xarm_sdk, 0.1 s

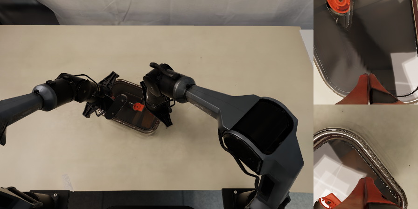R 284 -30 83, 7 6 -100, -87 -48 -9, 0. L 337 121 83, 36 -20 -91, -69 60 -40, 0. Camera -16 -34 738, 45 0 -90, -1 -100 0
right.set_servo_cartesian([283.9, -30.1, 82.7, -174.8, 1.2, -60.8])
right.set_gripper_position(0)
left.set_servo_cartesian([337.1, 120.6, 82.7, -156.1, 4.6, -128.9])
left.set_gripper_position(0)

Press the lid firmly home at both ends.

right.set_servo_cartesian([285.9, -34.9, 105.0, -174.2, 1.1, -62.3])
left.set_servo_cartesian([339.7, 123.8, 88.1, -156.4, 5.4, -129.6])
